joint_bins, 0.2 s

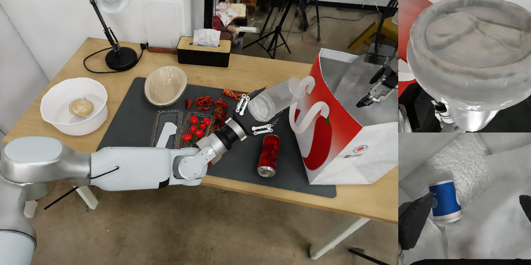R joints 63 65 -123 36 66 -17 -77, 697 -358 269, 24 11 -96, 89 -41 18, 88. L joints -15 -64 75 -84 140 23 39, 654 -127 246, 68 -67 31, 50 73 48, 75. Camera 136 -28 753, 58 12 -80, 20 -98 0

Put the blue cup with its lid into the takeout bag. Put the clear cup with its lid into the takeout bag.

135 129 127 133 125 127 131 227 130 129 125 128 129 127 127 188
